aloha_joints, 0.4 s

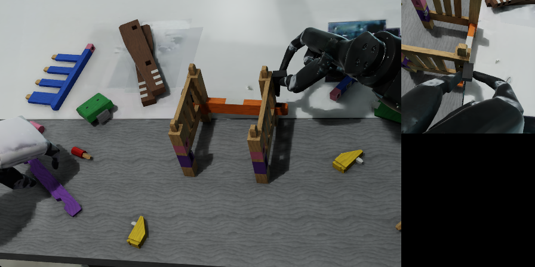R joints -64 -40 72 21 33 14 5, 555 -91 99, -6 70 -72, 99 12 4, 12, tips 3 93 171, 5 131 183, -7 91 119, -28 92 121, -46 95 119. L joints -25 59 -32 -10 43 -8 -29, 408 295 28, 0 0 -100, 78 -62 0, 35, tips 14 101 164, 16 159 170, 22 103 108, 41 105 108, 58 110 105. Camera -27 -184 720, 58 25 -77, 16 -97 -19
[-0.442, 1.027, -0.551, -0.179, 0.751, -0.146, -0.503, 0.36, 0.014, 0.101, 0.164, 0.016, 0.159, 0.170, 0.022, 0.103, 0.108, 0.041, 0.105, 0.108, 0.058, 0.110, 0.105, -1.122, -0.691, 1.248, 0.375, 0.583, 0.239, 0.085, 0.13, 0.003, 0.093, 0.171, 0.005, 0.131, 0.183, -0.007, 0.091, 0.119, -0.028, 0.092, 0.121, -0.046, 0.095, 0.119]

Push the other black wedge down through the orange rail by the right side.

[-0.442, 1.027, -0.551, -0.179, 0.751, -0.146, -0.503, 0.41, 0.014, 0.102, 0.164, 0.016, 0.159, 0.170, 0.022, 0.103, 0.108, 0.041, 0.105, 0.108, 0.058, 0.110, 0.105, -1.104, -0.719, 1.278, 0.261, 0.668, 0.328, -0.046, 0.00, 0.003, 0.092, 0.172, 0.005, 0.131, 0.183, -0.007, 0.091, 0.119, -0.028, 0.092, 0.121, -0.046, 0.095, 0.119]
